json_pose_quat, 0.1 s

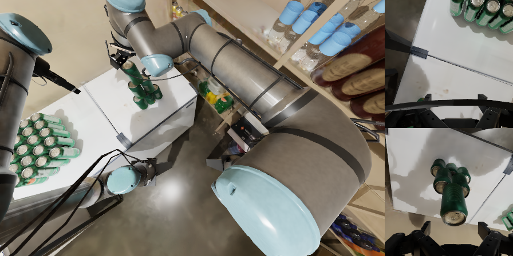R 512 256 378, 33 47 -82, -82 58 0, 88. L 430 543 305, 0 0 -100, 55 84 0, 87. Camera 76 2 768, 27 -5 -96, -6 -100 3
{"right": {"position": [0.512, 0.256, 0.378], "rotation": [0.266, -0.440, 0.847, 0.139], "gripper": 0.088}, "left": {"position": [0.430, 0.543, 0.305], "rotation": [0.001, 0.285, 0.958, -0.001], "gripper": 0.087}}

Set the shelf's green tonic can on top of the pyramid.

{"right": {"position": [0.507, 0.248, 0.395], "rotation": [0.266, -0.440, 0.846, 0.139]}}
